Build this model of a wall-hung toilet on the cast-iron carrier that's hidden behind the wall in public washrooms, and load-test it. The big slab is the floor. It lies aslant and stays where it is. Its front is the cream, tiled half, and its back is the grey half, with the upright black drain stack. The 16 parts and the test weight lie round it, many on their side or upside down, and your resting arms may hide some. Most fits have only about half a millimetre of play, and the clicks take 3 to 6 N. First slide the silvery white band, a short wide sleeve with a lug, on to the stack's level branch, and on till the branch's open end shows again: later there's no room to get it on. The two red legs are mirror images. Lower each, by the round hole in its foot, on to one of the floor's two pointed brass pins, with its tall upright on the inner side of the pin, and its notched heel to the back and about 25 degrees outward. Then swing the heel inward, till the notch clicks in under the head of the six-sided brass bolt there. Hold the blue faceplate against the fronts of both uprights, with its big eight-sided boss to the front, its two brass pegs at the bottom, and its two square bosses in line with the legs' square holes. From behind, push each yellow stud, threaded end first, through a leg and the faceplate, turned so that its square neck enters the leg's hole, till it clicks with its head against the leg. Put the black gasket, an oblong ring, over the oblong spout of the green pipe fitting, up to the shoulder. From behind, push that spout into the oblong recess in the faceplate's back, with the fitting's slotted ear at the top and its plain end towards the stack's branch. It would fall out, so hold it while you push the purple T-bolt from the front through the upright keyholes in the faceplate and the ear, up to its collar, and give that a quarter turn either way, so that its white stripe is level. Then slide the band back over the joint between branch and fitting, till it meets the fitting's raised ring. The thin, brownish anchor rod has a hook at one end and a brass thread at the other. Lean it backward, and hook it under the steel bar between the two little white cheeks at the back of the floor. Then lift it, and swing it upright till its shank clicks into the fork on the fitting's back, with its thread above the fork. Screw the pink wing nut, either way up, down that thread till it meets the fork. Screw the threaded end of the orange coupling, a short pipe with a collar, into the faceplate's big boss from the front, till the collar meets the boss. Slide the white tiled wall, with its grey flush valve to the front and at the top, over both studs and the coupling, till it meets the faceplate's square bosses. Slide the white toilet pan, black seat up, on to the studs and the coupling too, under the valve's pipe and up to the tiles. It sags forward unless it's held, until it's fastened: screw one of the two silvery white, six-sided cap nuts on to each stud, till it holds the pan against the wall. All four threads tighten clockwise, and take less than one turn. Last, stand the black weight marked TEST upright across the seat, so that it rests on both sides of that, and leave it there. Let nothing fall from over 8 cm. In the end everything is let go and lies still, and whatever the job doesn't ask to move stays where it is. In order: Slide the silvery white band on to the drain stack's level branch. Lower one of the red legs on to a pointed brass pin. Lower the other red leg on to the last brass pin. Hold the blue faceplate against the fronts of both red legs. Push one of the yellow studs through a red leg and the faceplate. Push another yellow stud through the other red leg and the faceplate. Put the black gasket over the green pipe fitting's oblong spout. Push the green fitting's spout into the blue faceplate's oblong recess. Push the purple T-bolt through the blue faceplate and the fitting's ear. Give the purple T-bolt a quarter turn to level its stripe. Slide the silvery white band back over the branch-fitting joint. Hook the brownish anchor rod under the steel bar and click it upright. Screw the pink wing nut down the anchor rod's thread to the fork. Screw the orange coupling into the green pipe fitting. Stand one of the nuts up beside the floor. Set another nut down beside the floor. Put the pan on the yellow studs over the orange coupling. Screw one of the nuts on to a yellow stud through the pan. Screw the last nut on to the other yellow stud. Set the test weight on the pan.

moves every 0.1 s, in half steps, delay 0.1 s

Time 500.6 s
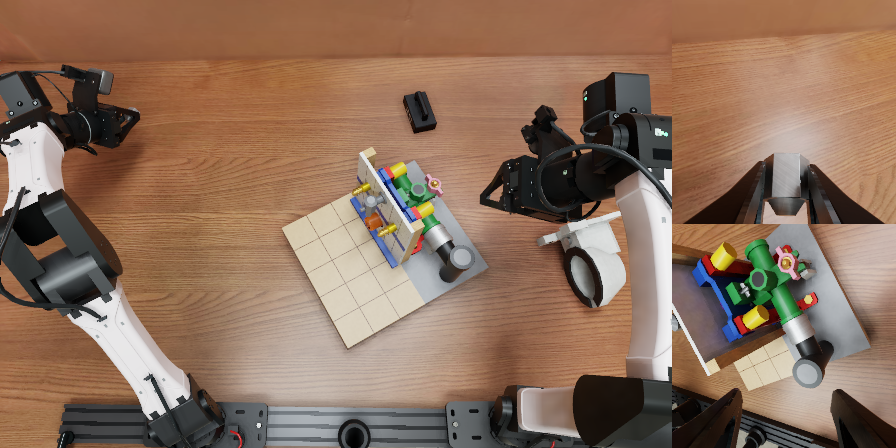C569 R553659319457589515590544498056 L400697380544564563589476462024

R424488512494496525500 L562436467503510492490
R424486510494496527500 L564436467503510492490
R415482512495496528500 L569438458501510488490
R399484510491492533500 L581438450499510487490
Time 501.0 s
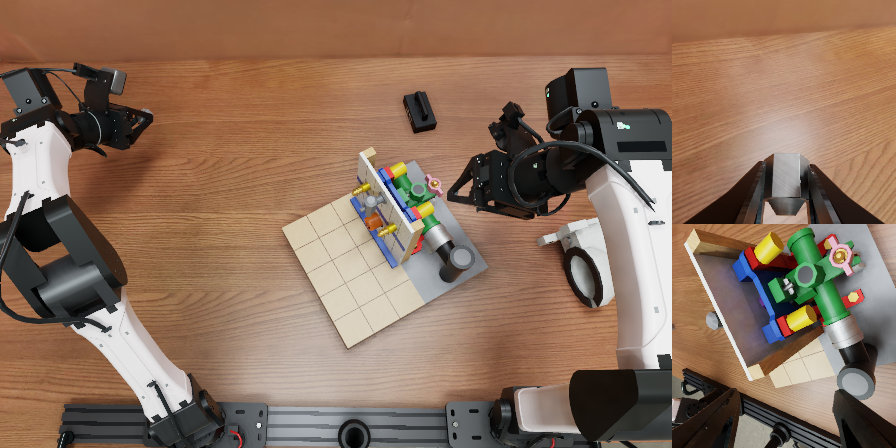C569 R542659320447584511584554500057 L409692375548564559587472459024

R425488508490494526500 L562442463502508490490
R433486506491494528500 L564440462502508490490
R432482509492494530500 L570444455501508488490
R419482506490490535500 L582444448498510486490
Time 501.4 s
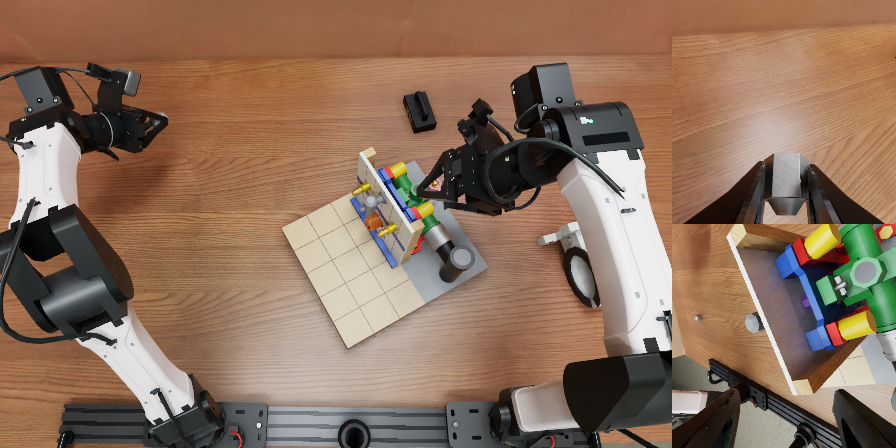C569 R531659321437577505577563500057 L418687370552564556585468457024

R438484504491492528500 L563448460501508488490
R453484504491492528500 L563448460501508488490
R464482503492492530500 L569452453500508489490
R463484506492490535500 L583448445497510488490
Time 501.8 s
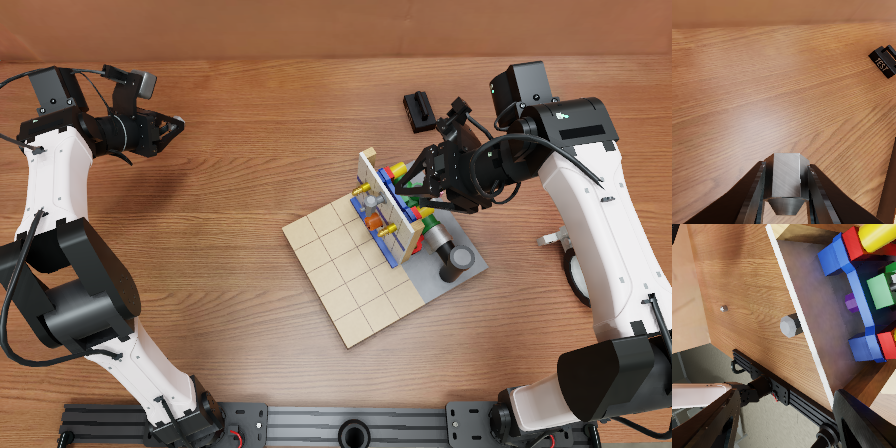C569 R523658322428569499569572499057 L427683365556564552582464456024

R469484505495492528500 L564452458501508488490
R477484504498492521500 L561452459501506488490
R486486502502494514500 L564456453499506487490
R488490503502494510500 L581454446496508486490
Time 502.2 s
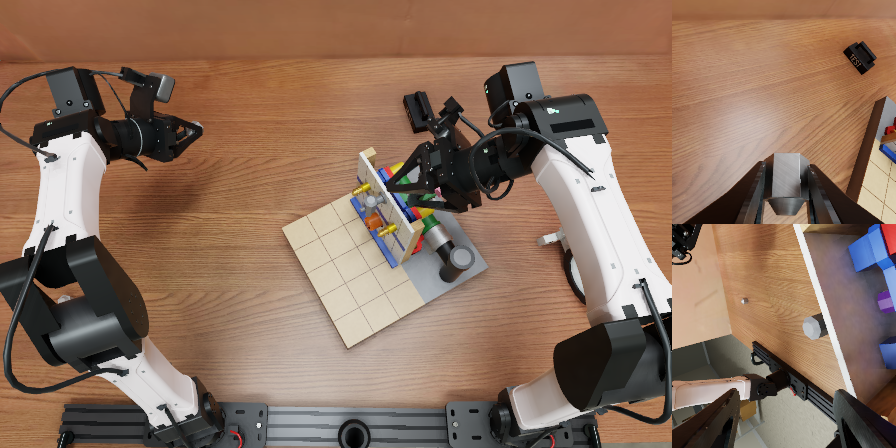C569 R519658322421561495561579498057 L437679360560563549579460454024

R490492502503496507500 L562456457500508489490
R493494503502496505500 L561456455499506487490
R495494502 L565460451496506486490
R495494504 L581458441495508485490
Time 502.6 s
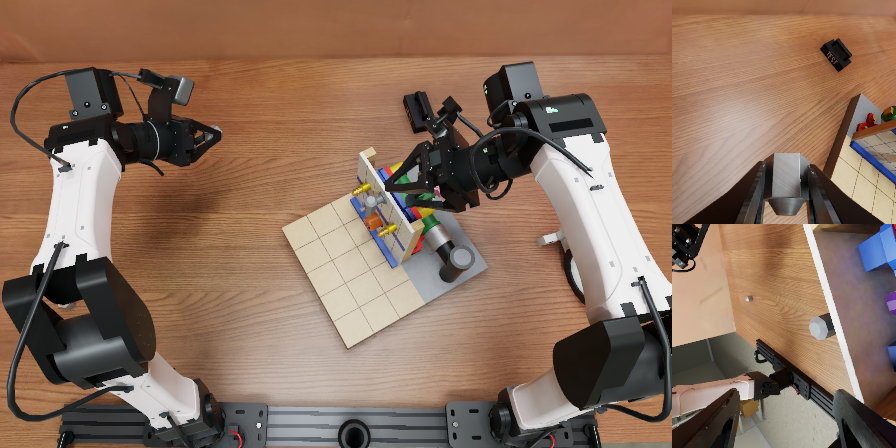C569 R519657322420559494559581499057 L446675355564562545576456453024

R496496502 L561462455499508487490
L558462454499506487490
L563464450494508487490
L579460442493510485490
